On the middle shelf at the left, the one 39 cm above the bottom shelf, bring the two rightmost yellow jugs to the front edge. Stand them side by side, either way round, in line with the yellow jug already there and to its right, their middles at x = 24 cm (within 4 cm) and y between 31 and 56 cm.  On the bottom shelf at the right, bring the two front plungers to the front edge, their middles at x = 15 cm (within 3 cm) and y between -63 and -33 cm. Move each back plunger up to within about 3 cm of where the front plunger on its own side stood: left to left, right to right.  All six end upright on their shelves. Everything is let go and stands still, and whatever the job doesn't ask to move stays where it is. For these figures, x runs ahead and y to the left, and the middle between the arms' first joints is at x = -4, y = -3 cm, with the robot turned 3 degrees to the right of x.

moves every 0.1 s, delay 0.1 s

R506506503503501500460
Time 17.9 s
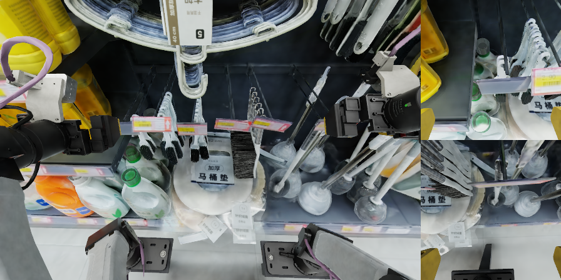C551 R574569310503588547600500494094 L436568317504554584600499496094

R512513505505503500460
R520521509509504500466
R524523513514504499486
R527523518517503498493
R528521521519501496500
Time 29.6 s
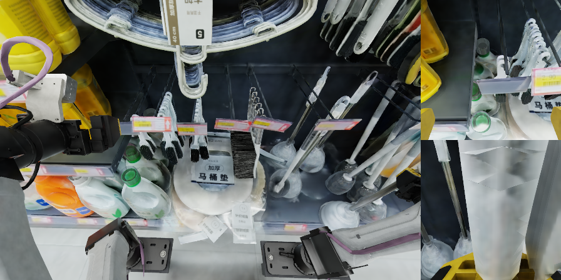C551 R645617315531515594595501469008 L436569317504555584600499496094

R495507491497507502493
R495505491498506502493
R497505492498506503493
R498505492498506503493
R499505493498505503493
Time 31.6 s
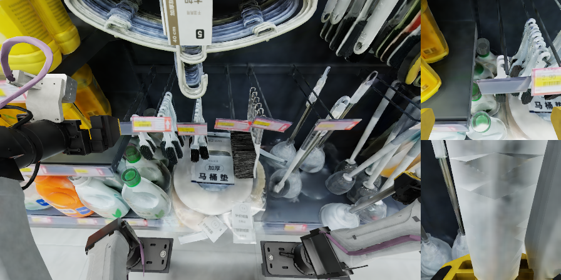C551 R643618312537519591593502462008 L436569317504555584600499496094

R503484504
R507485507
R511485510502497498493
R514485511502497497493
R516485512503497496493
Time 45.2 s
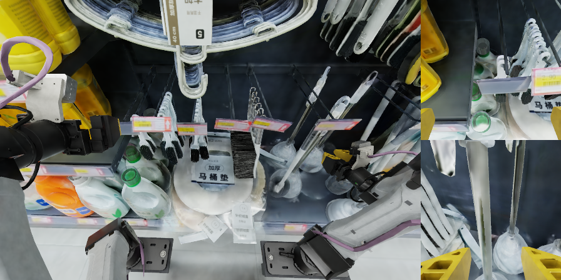C551 R603628339473521594596503527042 L436569317504555584600499496094

R504494504
R502496503
R500497502
R500498501
hold
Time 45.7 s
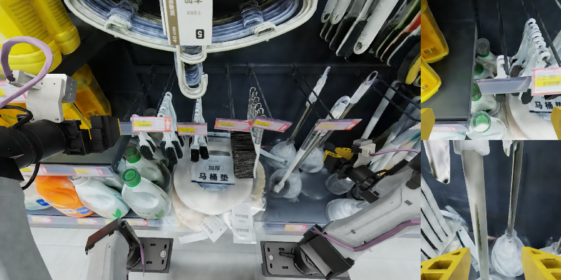C551 R604627340473520594596502527042 L436569317504555584600499496094

hold
hold
R494500506500496500500
R488501513499491500500
R483502521499488500500
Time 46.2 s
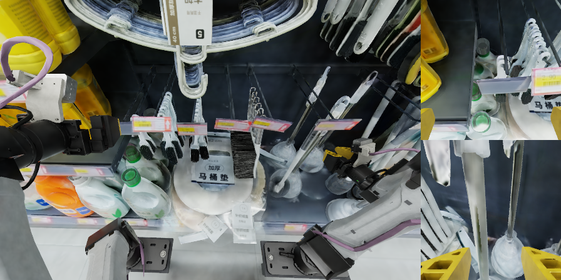C551 R603626342470519593595501530042 L436569317504555584600499496094

R480505521498487500500
R480508516497489502500
R483507512497492502500
R487506509498495502500
R489505508498496501500
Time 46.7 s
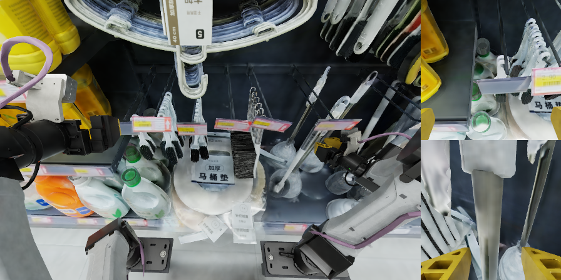C551 R597626350458521589591500542042 L436569317504555584600499496094

R492505507498497501500
R496503507
R497503507
R496505506
R496504507
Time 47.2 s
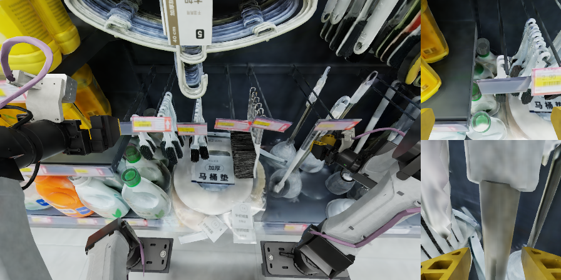C551 R595627353456521587589501545042 L436569317504555584600499496094

R497502506
R500501504
R501501502
R502502501
R501502501
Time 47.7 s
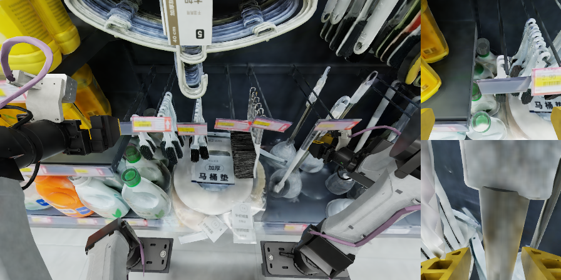C551 R593627354456522587589502545042 L436569317504555584600499496094

R501502500
hold
hold
hold
R500500500500500500460
R500500500500500500460
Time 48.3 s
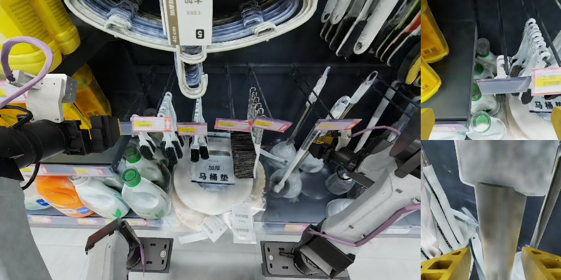C551 R594628354456522587589502545020 L436569317504555584600499496094

R500500500500500500480
R500500500500499500490
R500500500500499500491
R499500500500499500491
R499496499501499499491
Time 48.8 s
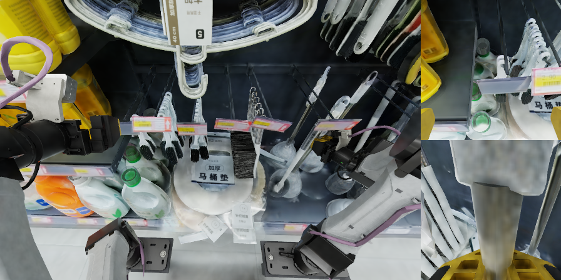C551 R594628355456522587589503545010 L436569317504555584600499496094

R499492499
R499489499
R499485499
R505486493501501499491
R510486487501503499491
R515486479502505499491
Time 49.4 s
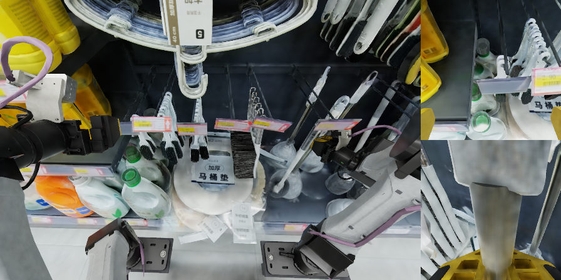C551 R594628354456523587590504544009 L436569317504555584600499496094

R518487473502506499491
R516487465503506498491
R512487460504505498491
R504487455504505499491
R497487453504505499491
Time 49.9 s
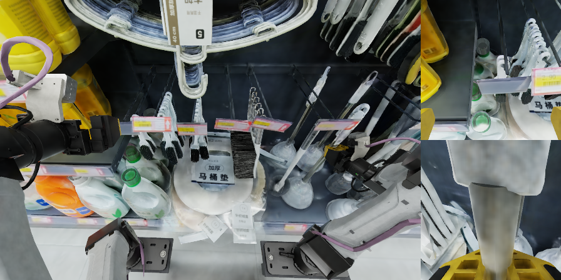C551 R604627341470526592595504530009 L436569317504555584600499496094

R491487461505502500491
R482487464505501500491
R475487464506501500491
R466487466506500500491
R461487470506499501491
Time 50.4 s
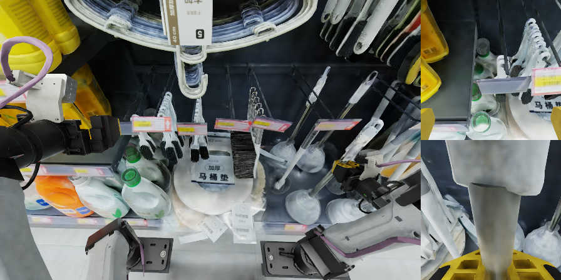C551 R602627325481528594598502520009 L436569317504555584600499496094

R456487478506496501491
R453487483507495502491
R464487489507495502491
R467488492507495502491
R470488495507494502491
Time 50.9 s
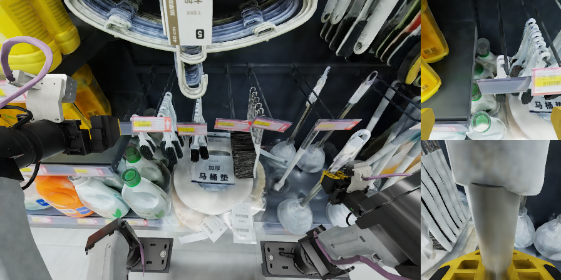C551 R590627319481528594598502520009 L436569317504555584600499496094

R469489495507494501491
R476489497507495502491
R477491498506494503491
R479492498506495504491
R479493499506495503491
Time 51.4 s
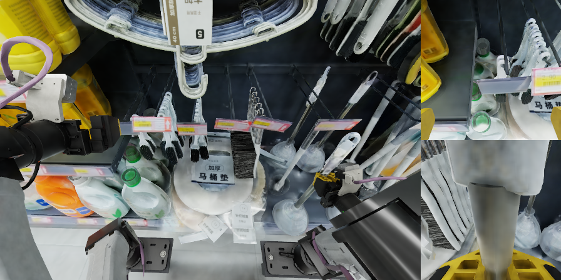C551 R583627317479528594598500521009 L436569317504555584600499496094

R483492499506495503491
R488493500506495502491
R492496500506496501491
R492496500506496501491
R492498500506497501491
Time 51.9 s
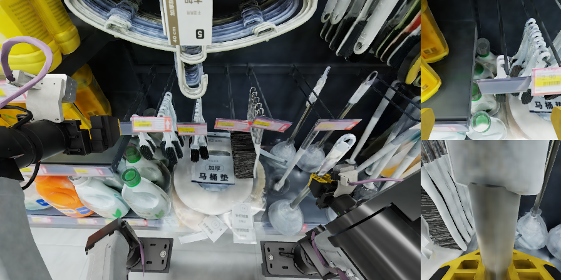C551 R580627317478526594597502523009 L436569317504555584600499496094

R492501499505497501491
R492502499504497501491
R492501499503497501491
R492501498
R492502498
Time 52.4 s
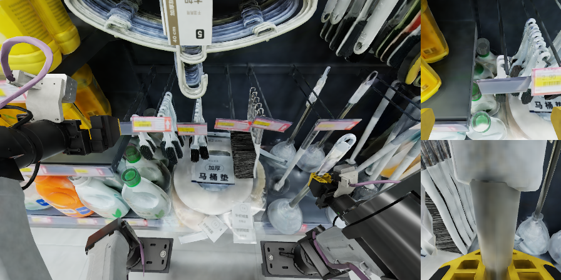C551 R581627317476523594597502524009 L436569317504555584600499496094

R492502498
R492502498
R492502498
R494502498
R494502498
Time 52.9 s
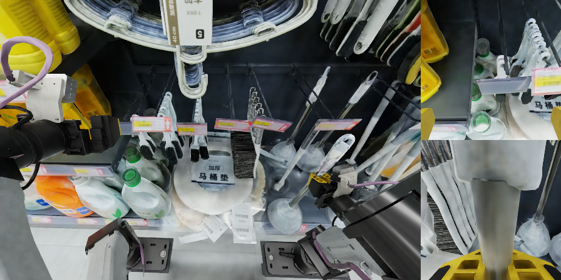C551 R580627317475522594597501525009 L436569317504555584600499496094

R495502498
R496502498
R497502499
R498502499
R499502499
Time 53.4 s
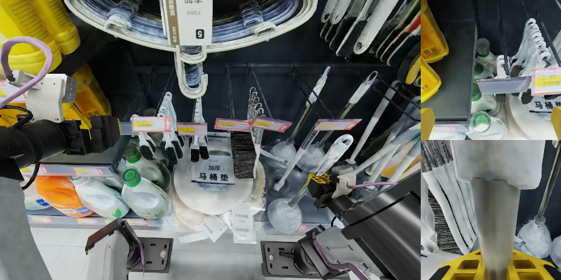C551 R579627317474521594596500526009 L436569317504555584600499496094

R500502499
R500502499
R501502500
R501503500
R501503500
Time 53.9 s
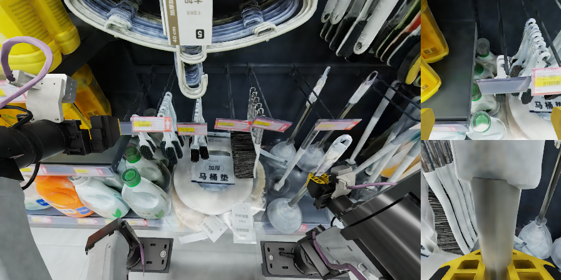C551 R578627317474520594596500527009 L436569317504555584600499496094

R501502500498502501537
R501502500498502501537
R502501498499501501527
R504497497
R505495496
R505494495503499498500
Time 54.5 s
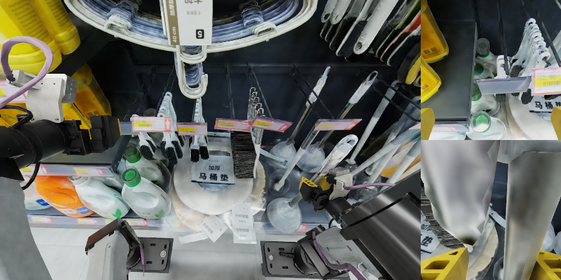C551 R578629315475524594597503525045 L436569317504555584600499496094

R504493495503499498500
R503492494504498499500
R502491493504498499500
R503490493505498499500
R502488492506498499500
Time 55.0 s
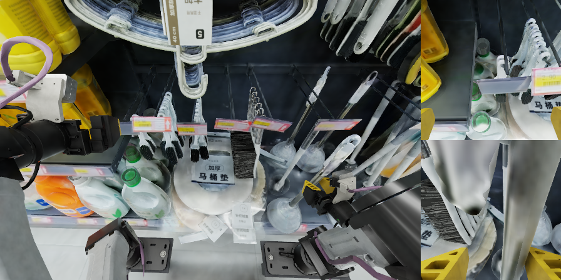C551 R580630313475527593597503525046 L436569317504555584600499496094

R503488492506499499500
R511486490504500498500
R517484489502501497500
R529485496499500496500
R534489504496498496500
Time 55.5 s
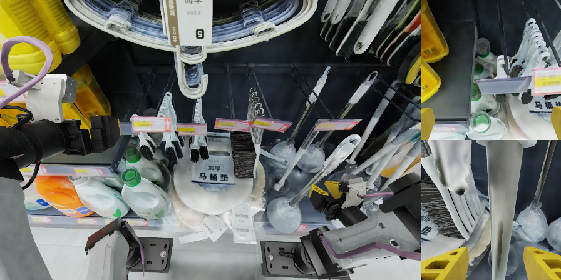C551 R585628309476528593597502524046 L436569317504555584600499496094

R530493507496498498500
R526497519496496500500
R523500528497495502500
R523500531498495501500
R525499536499497500500
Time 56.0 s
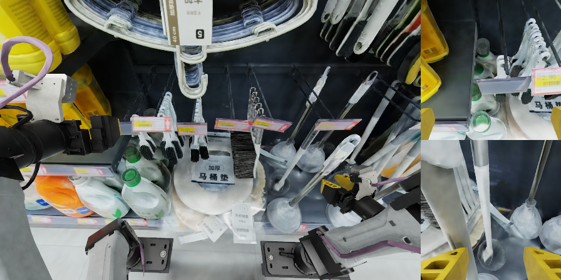C551 R593629316468535588594502534046 L436569317504555584600499496094

R523498541500497499500
R521497547501496499500
R521496538502498499500
R520495539503499499500
R517494542503499498500
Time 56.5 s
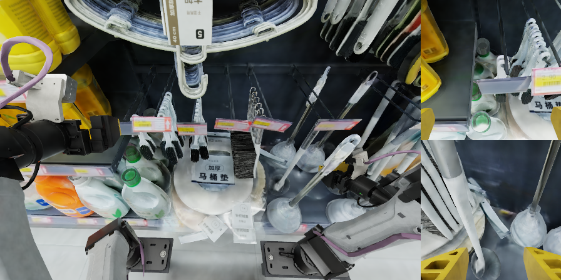C551 R596631328462537585592504540046 L436569317504555584600499496094

R514493550504497498500
R515492541504498498500
R516490542505499498500
R515489544505500498500
R512489550505499498500
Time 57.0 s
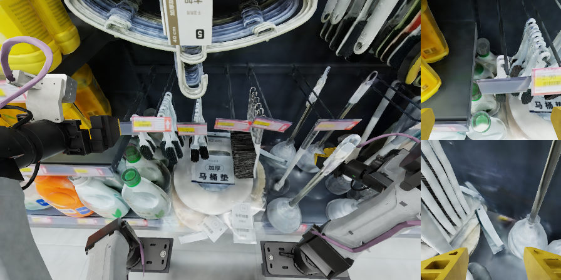C551 R597632344457538582589505544046 L436569317504555584600499496094

R511486553506499499500
R513482553506501499500
R513480552507501499500
R512481537506502499500
R511480533506502499500
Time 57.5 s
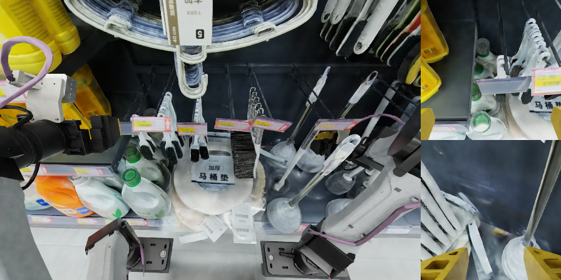C551 R597630362455536582588505547046 L436569317504555584600499496094

R511480529506502499500
R510479531506501498500
R509480529506501498500
R508483522506501498500
R509481524506501499500
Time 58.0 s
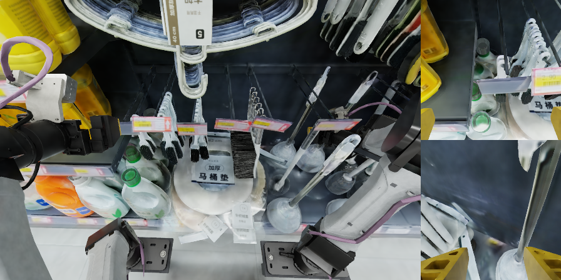C551 R598626369456535583589505545046 L436569317504555584600499496094

R511477528506501499500
R510478526507500498500
R508482518506500498500
R506488510505500499500
R506491508504500499500
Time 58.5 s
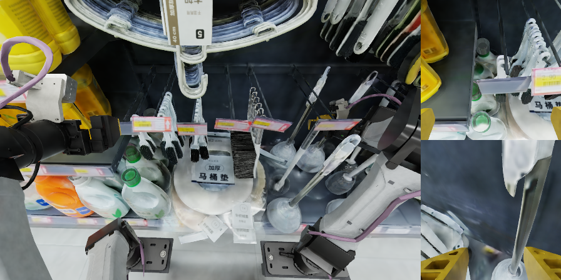C551 R600623374457533584589505544046 L436569317504555584600499496094

R506491508505500498500
R506491508505499498500
R505491507505499498500
R504491505504499498500
R502493502503499499500
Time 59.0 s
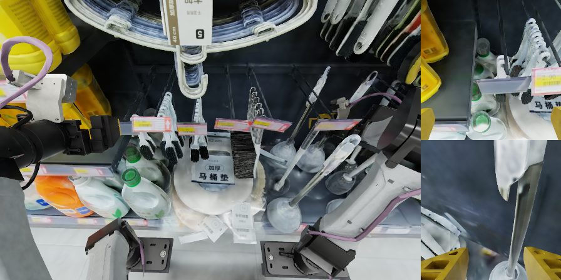C551 R601622376458532585590503544046 L436569317504555584600499496094

R500497500
R499498499
hold
hold
hold
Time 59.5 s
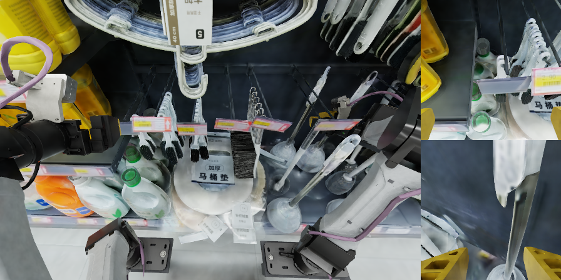C551 R601621377457531585589502545046 L436569317504555584600499496094

hold
hold
hold
R502491507500500500508
R503483513501499501508
R504472523502499501505
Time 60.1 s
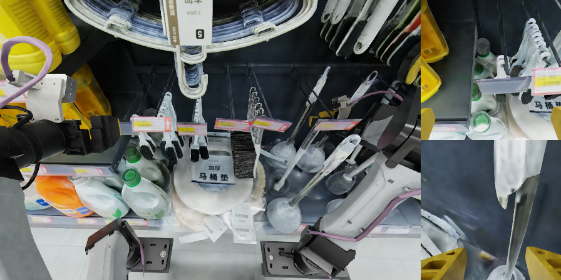C551 R602618378457530585589500545053 L436569317504555584600499496094

R502468529501498502500
R496478527499497503500
R493490522497498504500
R492501515495499505500
R494505511494499505500
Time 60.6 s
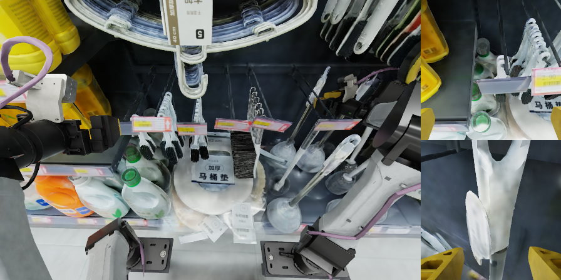C551 R603606388455525586588497547053 L436569317504555584600499496094

R496504510495500503500
R496502509497500502500
R494503509497500502500
R494505509497501501500
R495505510497501501500
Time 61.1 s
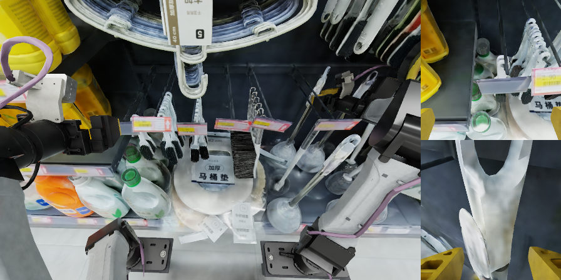C551 R601606392452526584587500549053 L436569317504555584600499496094

R497505508497501501500
R500505507497502500500
R501506504497502500500
R500506503497503500500
R500506503497503500500
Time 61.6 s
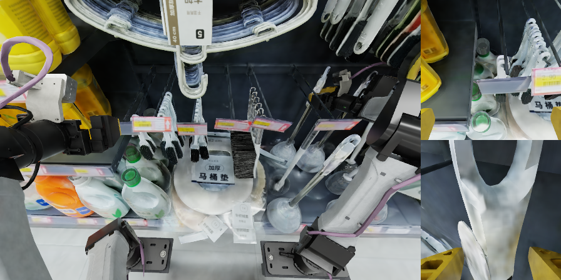C551 R600606393451525584587501550053 L436569317504555584600499496094

R500506503498502500500
R500506502
R501505501
R501503501
hold
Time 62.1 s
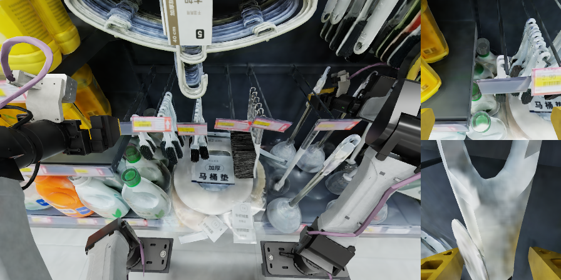C551 R600607394453527584587502548053 L436569317504555584600499496094

hold
hold
R500500500500500500460
R500499500500500500460
R500499500500500500464
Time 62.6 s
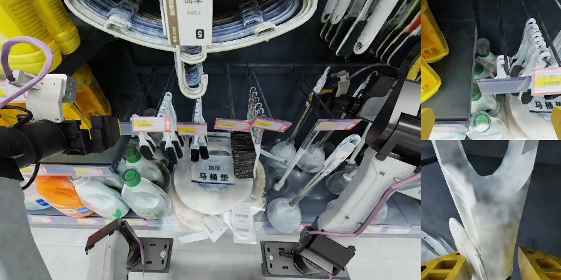C551 R600607394453527584588502548030 L436569317504555584600499496094

R500499500500500500477
R500499500500500500477
R500499500500500500477
R500495500
R500491500
R500487500
R499483499
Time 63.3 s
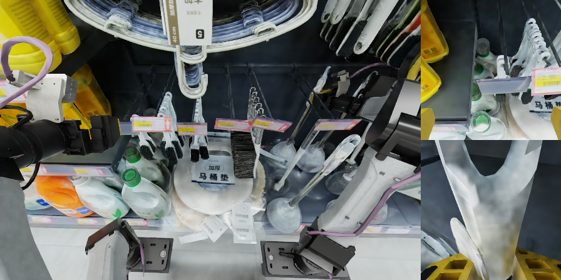C551 R600607394454528584588502548023 L436569317504555584600499496094

R499484491501496500490
R499484482501493500490
R497484469502492500490
R495484459502492500490
R495484464502494501490
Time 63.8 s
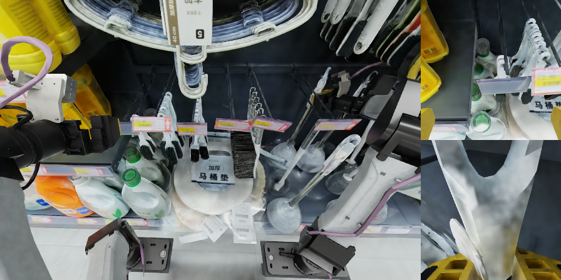C551 R600607391450529582586502551023 L436569317504555584600499496094

R492484464502496501490
R489484468503498501490
R488484469504499501490
R490485473503501502490
R493486478504502501490
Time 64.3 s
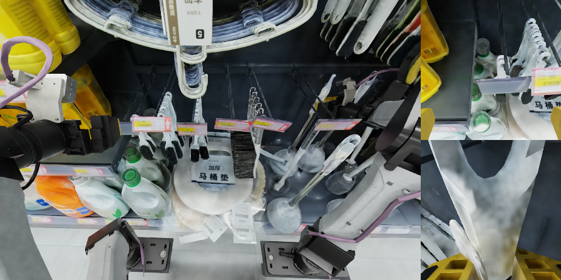C551 R598607379450530581585503552023 L436569317504555584600499496094

R495486483504502501490
R497489488503502501490
R499492492502501502490
R500494493
R500497493
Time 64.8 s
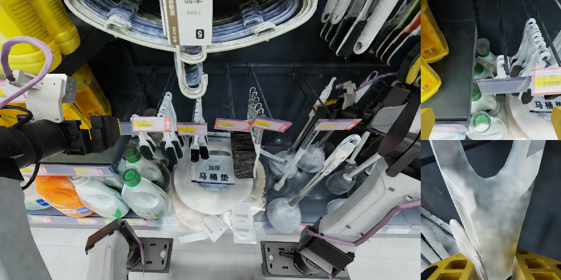C551 R597607377451529582586502550023 L436569317504555584600499496094

R499500493
R499501493
R499501493
R498501492
R498501492
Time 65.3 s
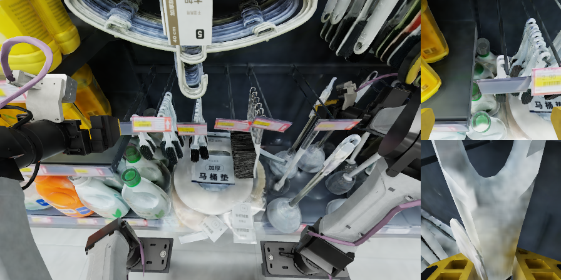C551 R597607377452529583587501550023 L436569317504555584600499496094

R498501492
R498501492
R498501492
R498501493
R499501495
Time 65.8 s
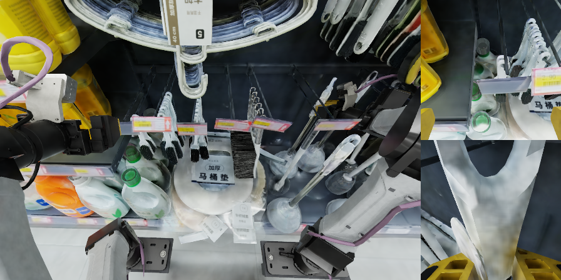C551 R597607376451527583586501550023 L436569317504555584600499496094

R499501497
R499501497
R499501498
R499501498
hold
